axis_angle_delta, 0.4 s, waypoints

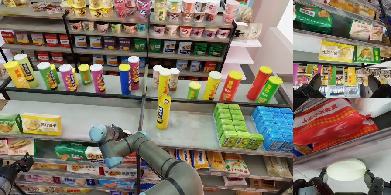R 698 93 -17, 56 -31 -77, 48 88 0, 70. L 419 497 204, 85 26 -46, -29 96 1, 88. Camera 2 6 939, 72 -3 -69, -1 -100 3

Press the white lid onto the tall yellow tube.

right position: 0.0 -0.1 2.9; rotation: -0.55 0.28 0.79 0.1; gripper: 5.0
left position: 0.0 0.0 0.0
